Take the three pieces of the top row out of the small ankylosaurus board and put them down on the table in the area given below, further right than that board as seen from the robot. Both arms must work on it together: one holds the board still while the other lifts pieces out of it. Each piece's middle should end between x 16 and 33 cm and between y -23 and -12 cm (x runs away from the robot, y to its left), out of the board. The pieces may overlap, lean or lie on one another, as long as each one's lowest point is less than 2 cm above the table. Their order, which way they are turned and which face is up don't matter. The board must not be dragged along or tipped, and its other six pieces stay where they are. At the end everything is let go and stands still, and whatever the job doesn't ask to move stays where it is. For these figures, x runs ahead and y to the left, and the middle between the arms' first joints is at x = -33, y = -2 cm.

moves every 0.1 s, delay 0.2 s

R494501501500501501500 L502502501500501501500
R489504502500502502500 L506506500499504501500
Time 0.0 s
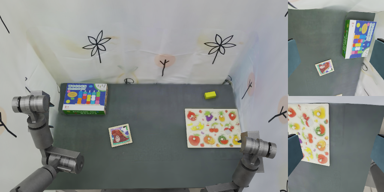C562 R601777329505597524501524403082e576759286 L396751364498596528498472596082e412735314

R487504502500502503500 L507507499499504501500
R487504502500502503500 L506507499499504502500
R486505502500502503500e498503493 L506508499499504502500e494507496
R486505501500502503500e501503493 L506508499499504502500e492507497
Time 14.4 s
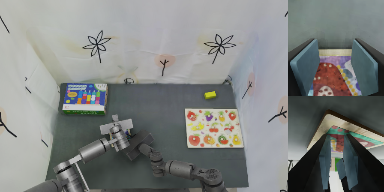C562 R471821363451571551426499432014e558745296 L460818380491591542598499522037e421744306

L500502501
R500501500 L500502500
hold
R500502500e500496505
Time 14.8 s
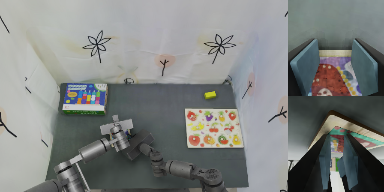C562 R472821363451571552426499432014e558745296 L460820380491590542598499522036e421744306

R500502499e500496505
R502502500
R501503500
R501503499
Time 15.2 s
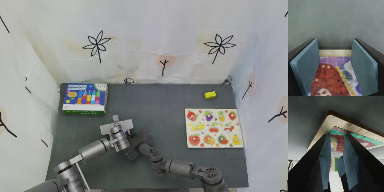C562 R471821363451570552427499432014e558744297 L460820380491590542598499522036e421744306

R501502499
R501503499
R501503499
R501503499
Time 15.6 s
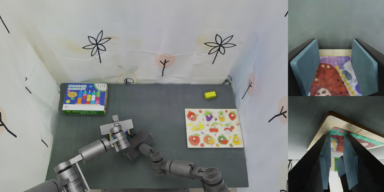C562 R471821363451570552427499432014e558744297 L460820380491590542598499522036e421744306

R501502499e500498503
R500500500500500500500
R500500500500500500500
R503504501
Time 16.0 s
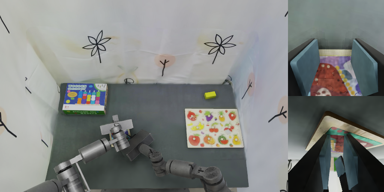C562 R470821362450570552427499431014e558743298 L460820380491590542598499522036e421744306

hold
R498494502
R499495501
R499498501
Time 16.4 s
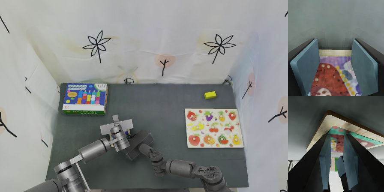C562 R471821363451570551426498432014e558743298 L460820380491590542598499522036e421744306

hold
hold
hold
hold
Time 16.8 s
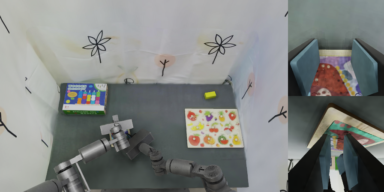C562 R471820363451570552426498432014e558743299 L460820380491590542598499522036e421744306

R501501500
R501502500500501500500
R501502500
R500502499
R500502500
hold
R500502500
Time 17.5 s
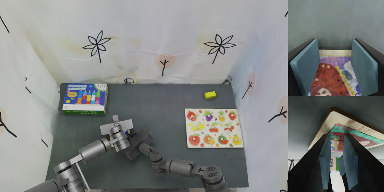C562 R471821363452570552426499433014e558743298 L460820380491590542598499522036e421744306

R500502499
R501502499
R501502499e499497503
R500502499e499496504
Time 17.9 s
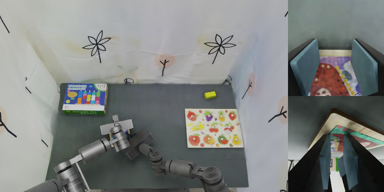C562 R471821363452570552426499433014e557743298 L460820380491590542598499522036e421744306

R500502500
R501502499
R501502499
R501502499
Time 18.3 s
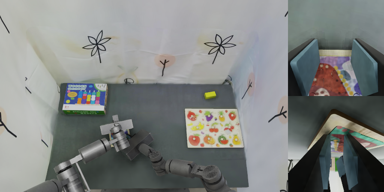C562 R471821363451570552426499432014e557742298 L460820380491590542598499522036e421744306

hold
hold
hold
L500502499500501500472
L499504499500501500472
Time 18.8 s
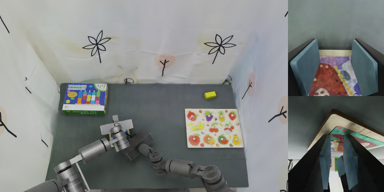C562 R471821363451570552426499432014e557742298 L460820380491590542598499522036e421744306

L499505499500501500486
L500504499
L500504499
L500504500
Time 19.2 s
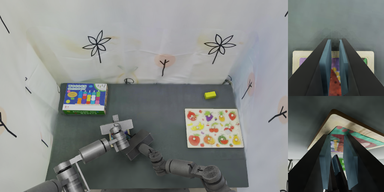C562 R471821363451570552426499432014e557742298 L460820380492590542598499521008e421744306

L499503500
L500502500
L500502501
L499501502
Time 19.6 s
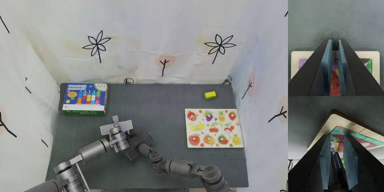C562 R471821363451570552426499432014e557742298 L459822380492590542598499521006e421744306

L499501503
L500500502
L499499502
L499499503
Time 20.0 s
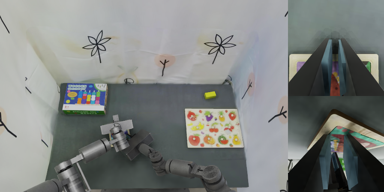C562 R471821363451570552426499432014e557742298 L460822381492590543598499520006e422744306

L500499503
L500498502
L499497502
L499497502
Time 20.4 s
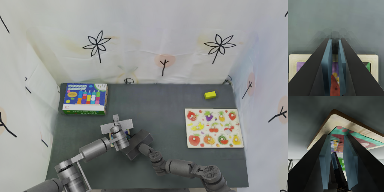C562 R471821363451570552426499432014e557742298 L460822382492590542598499520006e422743307

L499499501500500500516
L499499501500500500516
L500500501500500500519
L500500500500500500513
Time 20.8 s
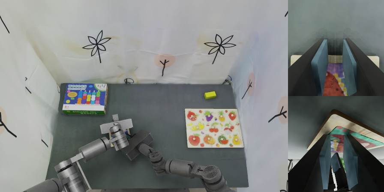C562 R471821363451570552426499432014e557742298 L459822382492590542598499521019e422743307

L499502500
L500503500
L500503500
L500502499
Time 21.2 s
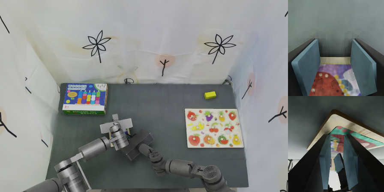C562 R471821363451570552426499432014e557742298 L459822382492590542598499521035e422743307

L500502499
L501502499
L501501499
L500501498
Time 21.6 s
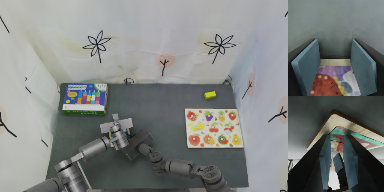C562 R471821363451570552426499432014e557742298 L459822383492590543598499521035e422743307

L500501497
L500501498
L500501498499500500505
L500500497499500500505
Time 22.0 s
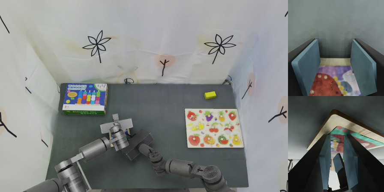C562 R471821363451570552426499432014e557742298 L459822383492590543598499520035e422743307

L500501497
L500501497
L500500498
L501501498
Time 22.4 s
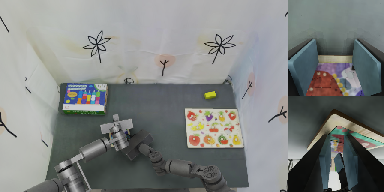C562 R471821363451570552426499432014e557742298 L460822382493590543598499520040e422743306

L501501497e503504495
Le502503495
hold
hold
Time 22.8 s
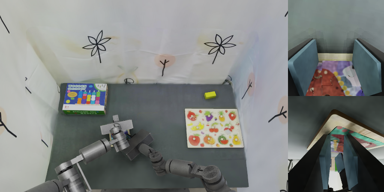C562 R471821363451570552426499432014e557742298 L460822381492590543598499520040e422744305

hold
L500501499500502501500
L501501498500504503500
L501500499500503502500
hold
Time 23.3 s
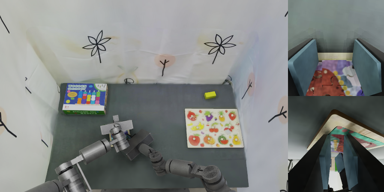C562 R471821363451570552426499432014e557742298 L460822381492590543598500519040e422745305

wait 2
L499499501500499500500
L499497502500498500500
L499495503
L499495504
